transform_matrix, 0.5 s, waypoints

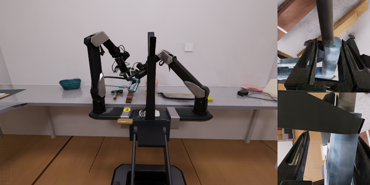R 224 146 157, -49 77 -41, 47 -17 -87, 53. L 259 160 172, 35 -36 -86, 75 -45 49, 30. Camera -787 40 389, 95 3 -31, 4 -100 0
right matrix: 0.736 0.467 -0.491 0.224 0.618 -0.166 0.769 0.146 0.278 -0.869 -0.410 0.157; gripper: 0.053
left matrix: 0.563 0.747 0.354 0.259 0.819 -0.449 -0.357 0.160 -0.108 0.491 -0.865 0.172; gripper: 0.030

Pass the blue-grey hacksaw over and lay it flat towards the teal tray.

right matrix: 0.742 0.461 -0.487 0.260 0.614 -0.174 0.770 0.089 0.270 -0.870 -0.412 0.184; gripper: 0.054
left matrix: 0.639 0.711 0.293 0.259 0.763 -0.536 -0.362 0.184 -0.100 0.455 -0.885 0.167; gripper: 0.000
